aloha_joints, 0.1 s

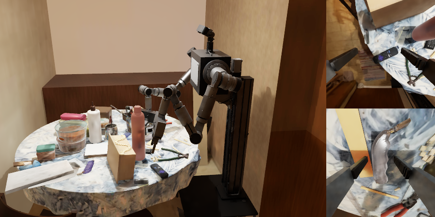R joints 139 -110 -110 -53 4 105 -21, 380 -61 31, -1 2 -100, 76 -65 -1, 56. L joints -109 -83 108 -133 -9 134 -22, 387 407 177, 27 2 -96, -3 -100 -3, 92. Camera 477 1775 892, -10 -93 -34, -99 11 0
[-1.900, -1.451, 1.880, -2.319, -0.152, 2.342, -0.376, 1.00, 2.422, -1.919, -1.924, -0.931, 0.064, 1.831, -0.360, 0.61]

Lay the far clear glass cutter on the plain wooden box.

[-1.897, -1.447, 1.874, -2.320, -0.155, 2.341, -0.373, 1.00, 2.414, -1.917, -1.927, -0.915, 0.064, 1.805, -0.362, 0.18]
